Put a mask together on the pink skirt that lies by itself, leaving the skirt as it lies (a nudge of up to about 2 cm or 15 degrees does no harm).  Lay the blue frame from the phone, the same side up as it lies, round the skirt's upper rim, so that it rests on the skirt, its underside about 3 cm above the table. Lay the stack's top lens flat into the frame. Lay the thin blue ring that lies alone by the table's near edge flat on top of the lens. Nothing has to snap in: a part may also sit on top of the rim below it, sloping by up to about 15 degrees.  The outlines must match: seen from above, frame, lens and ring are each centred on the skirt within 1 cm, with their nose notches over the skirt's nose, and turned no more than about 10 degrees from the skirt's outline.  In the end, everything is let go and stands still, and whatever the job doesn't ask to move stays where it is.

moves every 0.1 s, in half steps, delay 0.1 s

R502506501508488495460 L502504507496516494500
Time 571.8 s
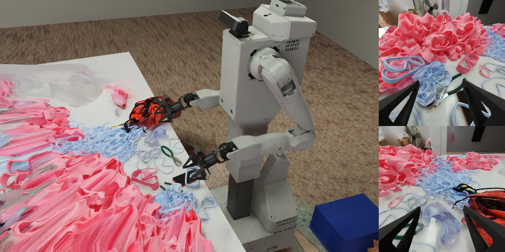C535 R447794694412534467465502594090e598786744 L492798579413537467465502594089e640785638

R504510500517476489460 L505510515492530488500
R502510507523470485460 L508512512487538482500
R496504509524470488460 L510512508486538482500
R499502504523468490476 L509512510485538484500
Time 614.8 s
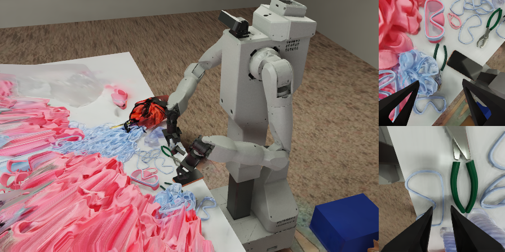C535 R470831677499600498406499467037e507768779 L489800582463591520546499589089e600794609

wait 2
R506502500
R511506500499500497500
R511506500
R506502500e520514497
Re517514496
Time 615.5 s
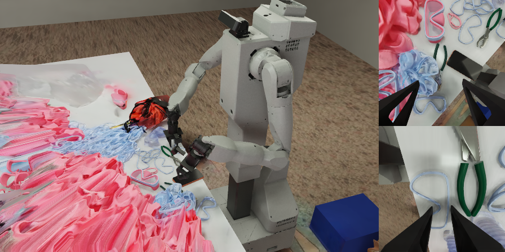C535 R472833678501600498406501467037e508768780 L489800582463591520546499589089e600794609

hold
R505502498
hold
hold
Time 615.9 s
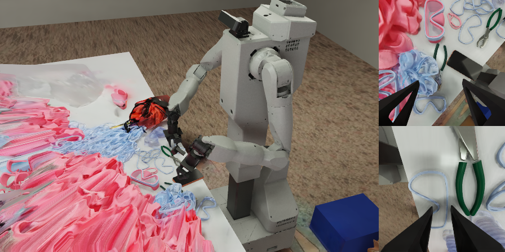C535 R472833678501600498406500467037e511770779 L489800582463591520546499589089e600794609

R501504498
R501510496499500502500
R501510496
R501506498e520516493
Re519514494
R505506498
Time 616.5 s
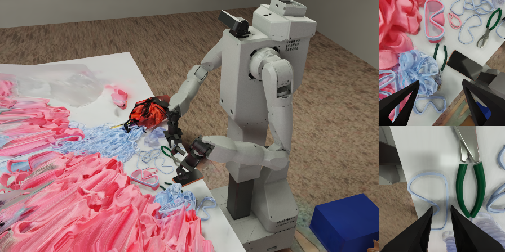C535 R471833677500600498406499467038e512771778 L489800582463591520546499589089e600794609

R506504500
R503504499
R503504499
R504504500
R504504500
R504504500
R504504500
R504504500
R503502499
R504502500
R502502501
R502502501500500500495
R503502499500500500495
R503502499500500500495
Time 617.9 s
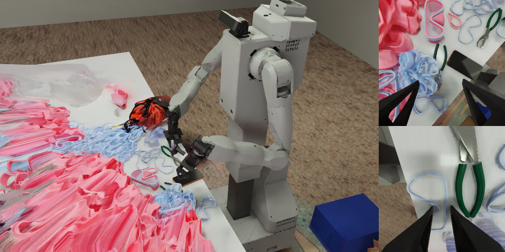C535 R472833677500600498406499467035e513772778 L489800582463591520546499589089e600794609

R500502500499500502495
R500502500499500502495
R498502499499500502495
R496502499499500502495
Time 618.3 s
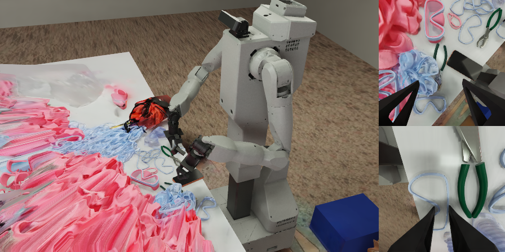C535 R472833677501600498406500467028e513772778 L489800582463591520546499589089e600794609

R496502499499500502495
R494502498499500502495
R494502498499500502495
R494502498499500504495
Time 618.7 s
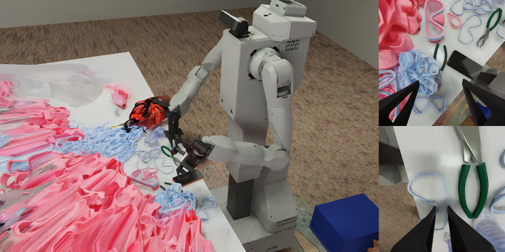C535 R473834677501600498406500467025e514772778 L489800582463591520546499589089e600794609

R494502498499500504508
R494502498
R494502498
R494502498
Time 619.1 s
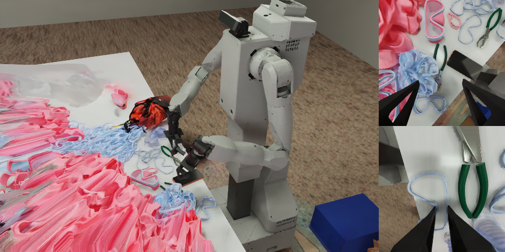C535 R473833677501600497406500467025e514772778 L489800582463591520546499589089e600794609

R494502498
R494502498
R494502498
R494502498
R494502498
R494502498
R494502498
R494502498
R494502498
R498498499
R500494500
R500488500
R497482501e510506497
R495462502e503502499
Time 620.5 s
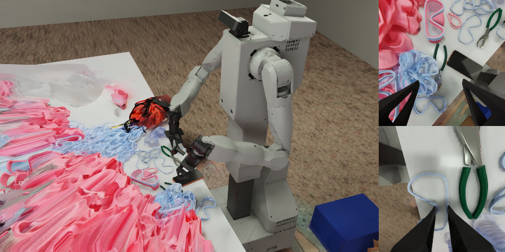C535 R474833677501600497406500467025e514772778 L489800582463591520546499589089e600794609

R494448500
R501462498
R485478501
R486492503
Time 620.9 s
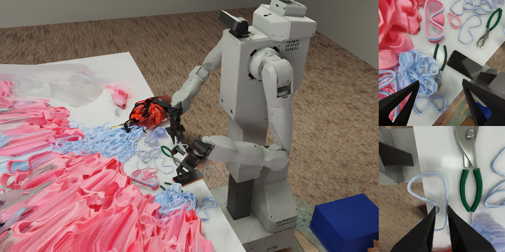C535 R475827677502600497406501466025e514772779 L489800582463591520546499589089e600794609

R488494504
R490496505
R490496505
R490496503
R490496505
R488494504
R488494504
R490494505
R490496503
R490496503
R483468477501496503500
R478440451501490503500
R456418419499482504500
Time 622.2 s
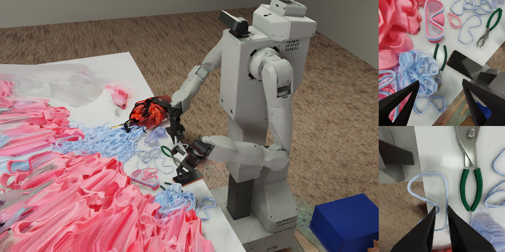C535 R476826676504600499407503464025e511772777 L489800582463591520546499589089e600794609

R438412404495476509500
R441440409497476507500
R451468415499480504500e436488422
R455482423499482504500e442486429
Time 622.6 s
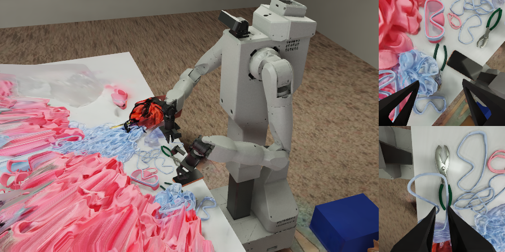C535 R468813659502600498413500450025e499771764 L489800582463591520546499589089e600794609

R469486452499488502500
R463486452499490504500
R462492443499488502500
R461494427499484502500e450476434
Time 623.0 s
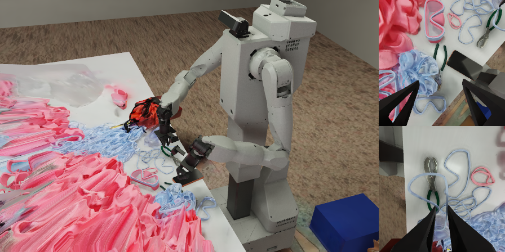C535 R462813649502600499418501442025e491769753 L489800582463591520546499589089e600794609

R475486443497488503500e452468458
R462482447498488506500
R449484444500486506500
R454490429499484504500
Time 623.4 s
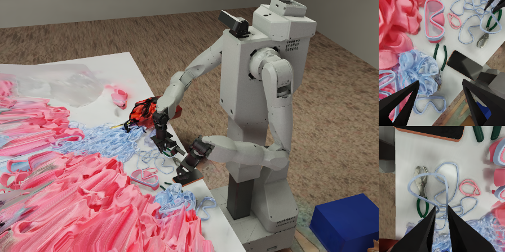C535 R458813639503600499425501434025e485766743 L489800582463591520546499589089e600794609

R478490445499488502500e460468453
R476490446499490502500e457458456
R456486447501488503500
R438482432498486506500
